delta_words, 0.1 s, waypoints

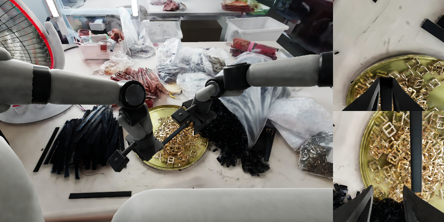R 92 464 359, -19 97 -15, -64 0 77, 38. L -63 494 268, 0 100 1, -71 0 71, 16. Base. Camera 590, 0 72 69, 100 -1 0

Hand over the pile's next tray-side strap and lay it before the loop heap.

R left 9 down 2 away 4 tipaway 0 open 1 L right 4 up 1 away 2 cw 3 close 15 B500500500
